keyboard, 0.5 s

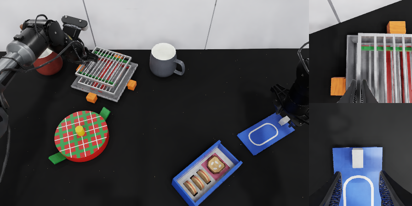R 371 572 336, 20 97 10, 49 -1 -87, 40. L -220 555 544, 18 87 46, 93 1 -37, 4. Camera 628, 0 83 56, 100 0 0

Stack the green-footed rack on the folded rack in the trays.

L> f1 x4
